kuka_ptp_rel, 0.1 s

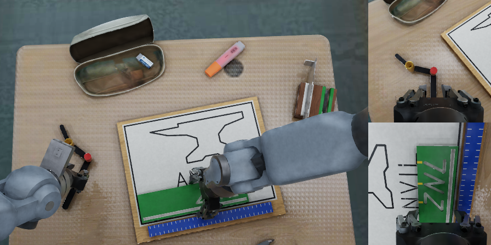R joints 22 73 -106 96 -119 25 6, 311 19 24, -4 31 -95, -99 -16 -1, 72. L joints -20 -23 98 -110 -92 22 -26, 381 278 67, 33 -11 -94, -44 -89 -6, 30. Camera 110 50 1324, 28 -1 -96, -4 -100 0

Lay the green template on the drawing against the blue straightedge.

R: PTP_REL {A1 -0.02, A2 -0.08, A3 0.02, A4 0.04, A5 0.05, A6 0.00, A7 -0.06}
R: GRIP(70.0)
L: GRIP(30.1)
